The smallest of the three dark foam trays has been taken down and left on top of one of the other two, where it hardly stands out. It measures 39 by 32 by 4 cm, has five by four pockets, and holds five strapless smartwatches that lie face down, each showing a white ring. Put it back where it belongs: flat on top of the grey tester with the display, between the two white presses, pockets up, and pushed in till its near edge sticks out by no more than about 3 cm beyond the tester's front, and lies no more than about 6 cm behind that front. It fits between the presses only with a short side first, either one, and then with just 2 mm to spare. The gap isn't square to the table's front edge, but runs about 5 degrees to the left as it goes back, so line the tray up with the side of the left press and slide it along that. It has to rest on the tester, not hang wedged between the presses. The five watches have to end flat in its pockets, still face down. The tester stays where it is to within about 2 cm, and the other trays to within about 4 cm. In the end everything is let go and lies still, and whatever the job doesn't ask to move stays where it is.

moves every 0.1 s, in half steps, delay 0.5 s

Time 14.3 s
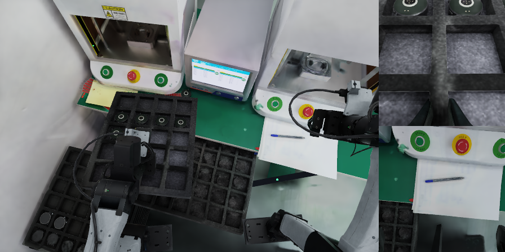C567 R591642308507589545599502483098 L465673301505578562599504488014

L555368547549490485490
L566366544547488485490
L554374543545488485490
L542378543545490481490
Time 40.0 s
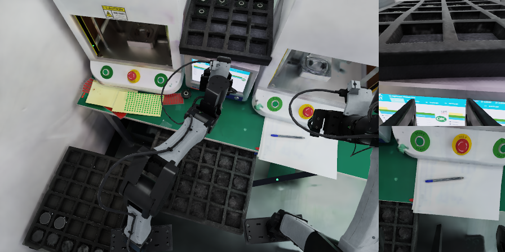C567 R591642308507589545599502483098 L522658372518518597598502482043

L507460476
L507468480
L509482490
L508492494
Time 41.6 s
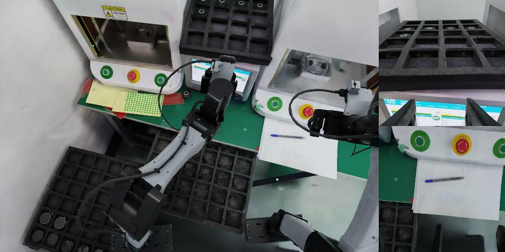C567 R591642308507589545599502483098 L522645362519515597598500481043

hold
hold
hold
hold
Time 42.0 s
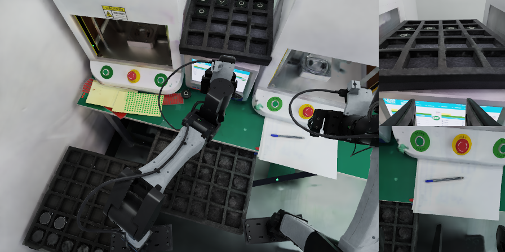C567 R591642308507589545599502483098 L522645362519515597598500481043

hold
hold
hold
hold
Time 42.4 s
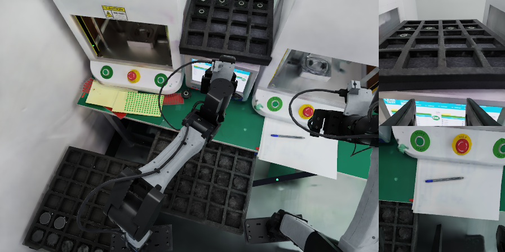C567 R591642308507589545599502483098 L522645362519515597598500481043

done
